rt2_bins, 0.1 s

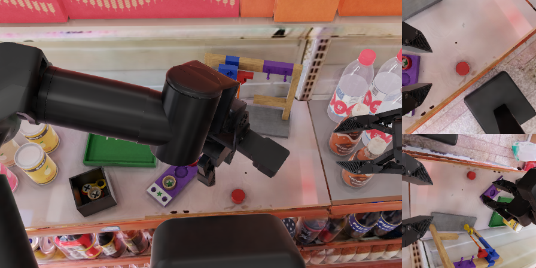R 351 -236 173, 29 62 -73, 92 3 39, 53. L 346 -2 79, 1 0 -100, -82 57 -1, 51. Camera 1 -2 852, 49 4 -87, 2 -100 -4

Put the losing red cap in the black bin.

0 128 126 128 129 128 127 118 122 120 126 128 129 131 141
